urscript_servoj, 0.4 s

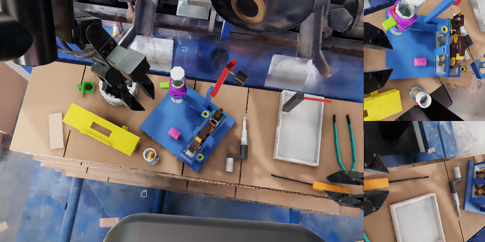R joints 111 -84 -66 -108 -32 -9 40, 240 -331 -8, 6 60 -80, 97 -22 -9, 29. L joints 81 128 54 -100 30 -1 -52, 372 153 37, -22 -41 -88, -88 48 0, 32. Camera 148 24 773, 25 4 -97, 16 -99 0
servoj([1.9396, -1.4720, -1.1597, -1.8777, -0.5638, -0.1575, 0.7019]) # right
rq_move(184) # right
servoj([1.4098, 2.2266, 0.9414, -1.7379, 0.5259, -0.0202, -0.9149]) # left
rq_move(176) # left

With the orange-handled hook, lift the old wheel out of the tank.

servoj([1.9376, -1.4692, -1.1651, -1.7790, -0.4276, -0.3224, 0.7393]) # right
rq_move(183) # right
rq_move(174) # left
